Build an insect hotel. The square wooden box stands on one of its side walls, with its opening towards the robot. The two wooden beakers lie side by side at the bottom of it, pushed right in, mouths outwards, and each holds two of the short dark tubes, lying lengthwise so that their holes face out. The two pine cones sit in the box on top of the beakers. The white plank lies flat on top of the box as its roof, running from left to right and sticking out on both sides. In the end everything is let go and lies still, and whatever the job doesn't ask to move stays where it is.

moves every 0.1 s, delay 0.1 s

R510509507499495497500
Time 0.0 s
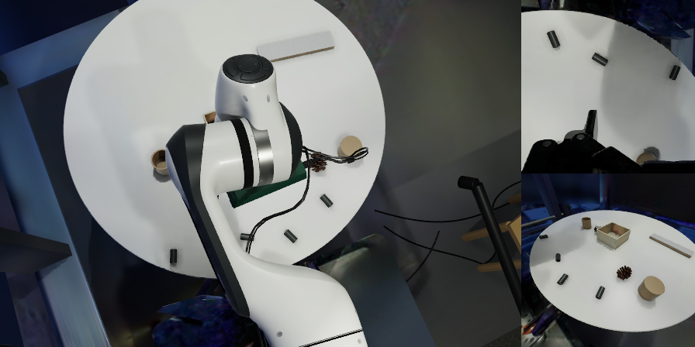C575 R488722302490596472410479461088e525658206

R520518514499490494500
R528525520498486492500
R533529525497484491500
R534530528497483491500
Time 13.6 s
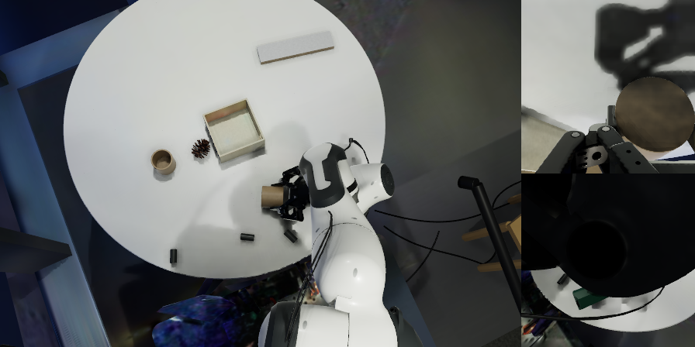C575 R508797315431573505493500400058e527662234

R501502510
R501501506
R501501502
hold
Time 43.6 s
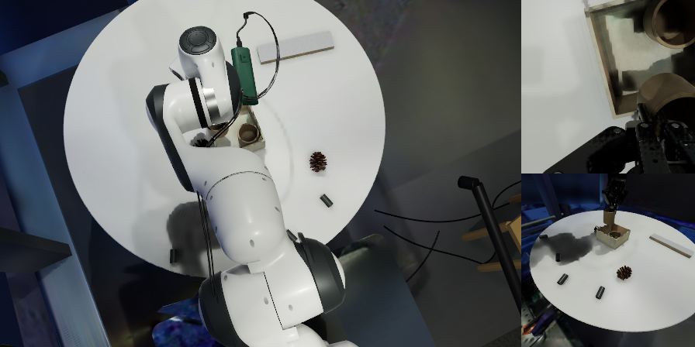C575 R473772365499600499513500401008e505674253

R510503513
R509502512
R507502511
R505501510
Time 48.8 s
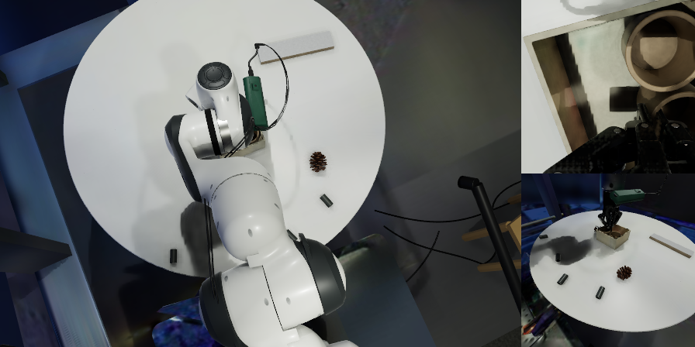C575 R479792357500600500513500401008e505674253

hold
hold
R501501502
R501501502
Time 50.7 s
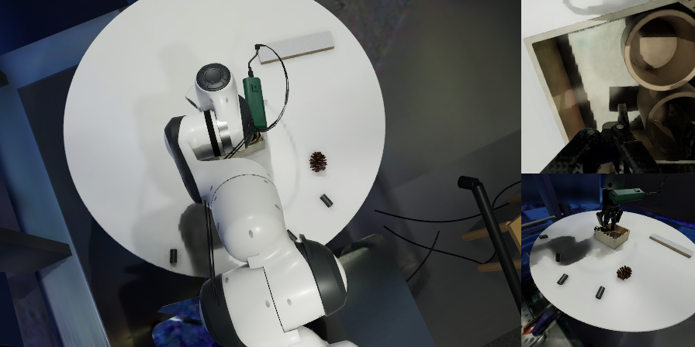C575 R478791357500600500512500401040e505673252

hold
hold
R499479499
R499458498
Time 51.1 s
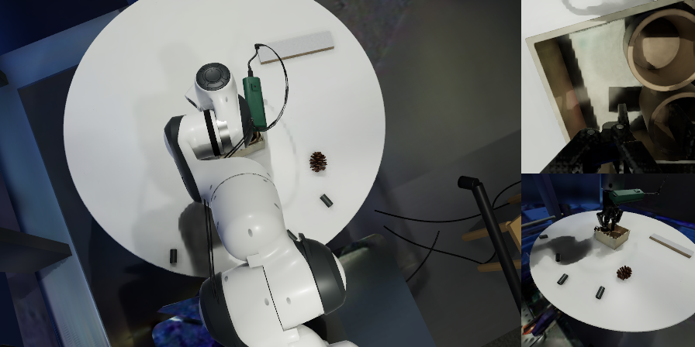C575 R478792357500600500512500401040e505673253

R485457491500503500500
R475462483500505501500
R468474477500506501500
R474486478500504500500
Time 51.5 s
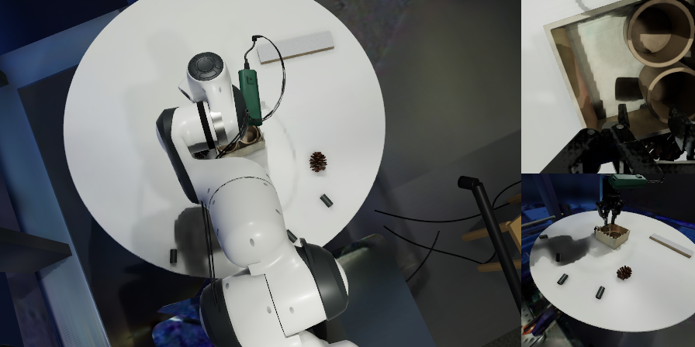C575 R474782357500600500508500400040e505672250

R478492479500504500500
R483495481500503500500
R485495482500503500500
R487495482500503500500
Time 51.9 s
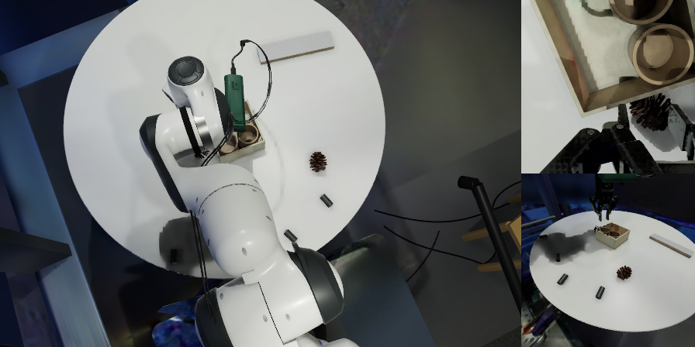C575 R466780354500600500504500400040e504671248

R489494482
R491494483500502500500
R493493484
R493493484500502500500
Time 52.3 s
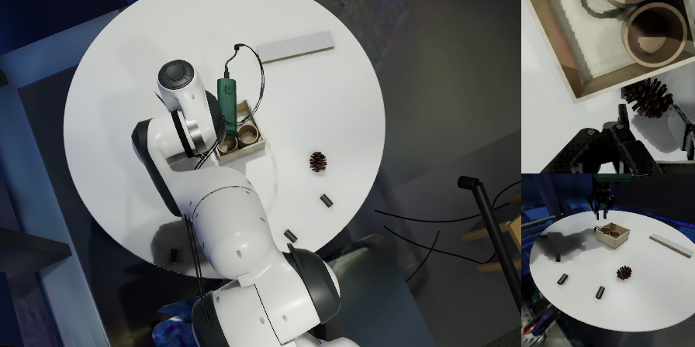C575 R462780352501600500501500400040e502671248

R493493484
R494493484
R497494486
R500494487
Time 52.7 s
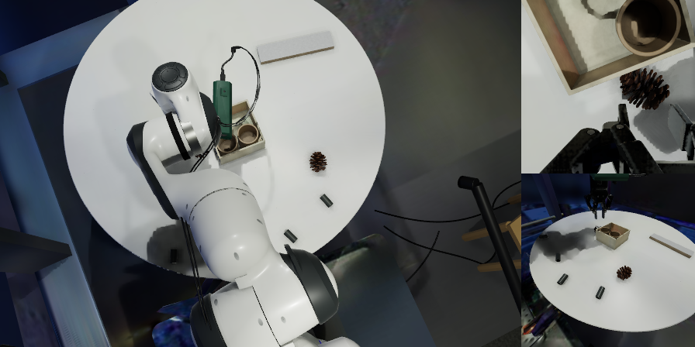C575 R460780351501600500499500400040e502671247

R502494488
R502494488
R502494488
R502495489
R502496491
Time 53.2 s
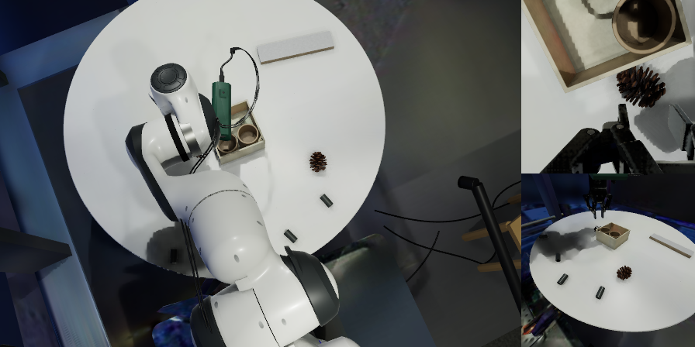C575 R460779350501600500499500400040e502670246

R501498495
hold
R500501502
R500502504
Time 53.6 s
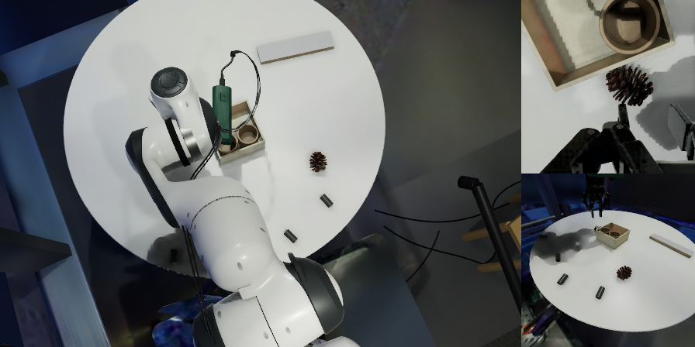C575 R460778347500600500500500400040e503669244

R500502504
R500502504
R499502504
R499502504
R498502504
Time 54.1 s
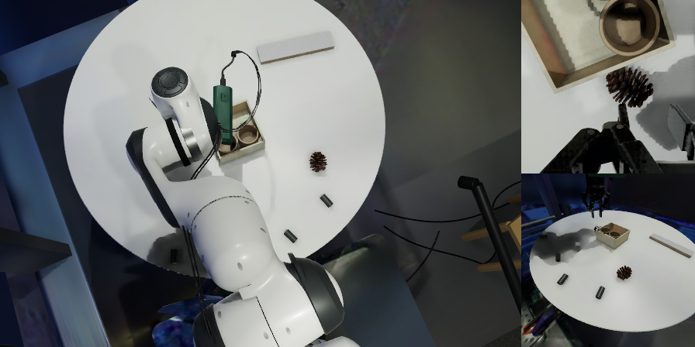C575 R460778347500600500499500400040e503669244

R498502503
R499502503
R499502503
R499502502
R499501502
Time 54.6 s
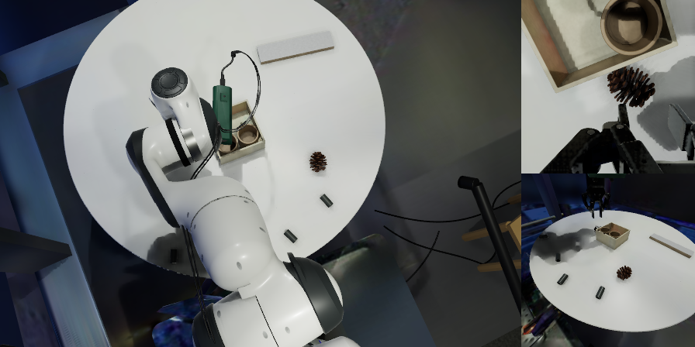C575 R460778347500600500499500400040e503669244

R499500502
R499499502
R499498501
hold
